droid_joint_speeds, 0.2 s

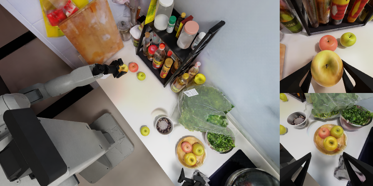R joints -7 -99 55 106 -68 5 16, 424 -488 140, 57 43 -70, 61 -80 0, 89. L joints -17 32 -4 -109 29 39 -1, 514 303 71, 74 -17 -65, -23 -97 0, 68. Camera 341 -112 1110, 14 18 -97, 79 -62 0

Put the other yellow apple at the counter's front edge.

[0.00, 0.00, 0.00, 0.00, 0.00, 0.00, 0.00, 0.00, 0.00, -0.01, -0.01, -0.01, 0.00, 0.01, -0.01, 0.71]
